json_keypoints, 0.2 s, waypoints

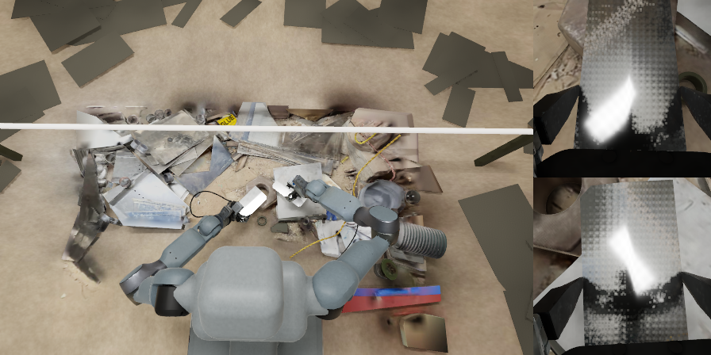R 484 -166 95, 25 32 -91, 79 -62 0, 97. L 379 84 102, 45 -44 -77, -68 -73 2, 97. Camera 62 -46 1572, 32 1 -95, 1 -100 -1
{"right": {"points": [453.6, -204.0, 204.9, 437.9, -129.6, 95.2, 529.6, -201.8, 95.3]}, "left": {"points": [324.9, 137.3, 194.3, 339.4, 41.3, 102.8, 419.4, 126.5, 100.6]}}

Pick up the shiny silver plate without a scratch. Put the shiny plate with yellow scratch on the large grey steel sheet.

{"right": {"points": [466.7, -237.0, 202.7, 458.4, -177.7, 92.0, 524.2, -215.3, 92.8]}, "left": {"points": [344.1, 124.7, 199.4, 359.8, 40.0, 107.7, 420.5, 85.5, 107.4]}}
